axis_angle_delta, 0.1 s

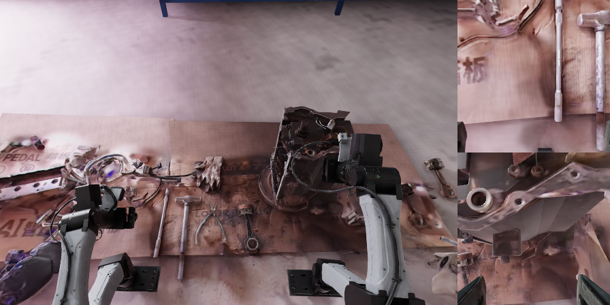R 277 -344 466, 60 -2 -80, -3 -100 0, 66. L 178 359 295, 42 0 -91, 0 -100 0, 98. Camera -131 -46 1134, 57 3 -82, 3 -100 -2

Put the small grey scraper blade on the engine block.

right position: -6.8 0.5 -3.1; rotation: 0.02 0.97 0.25 7.5
left position: 0.0 0.0 0.0
